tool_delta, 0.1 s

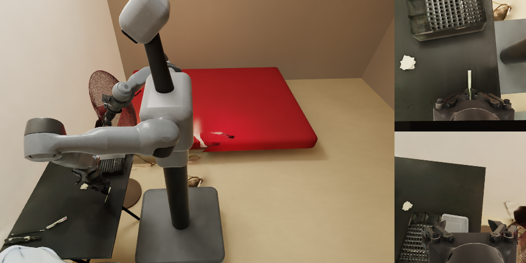R -544 946 979, -54 83 -14, -22 2 98, 89. L -458 1072 658, 4 99 11, 100 -3 -3, 6. Camera 1113, 0 69 72, 100 0 0

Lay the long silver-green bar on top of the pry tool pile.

L461446481499499524495
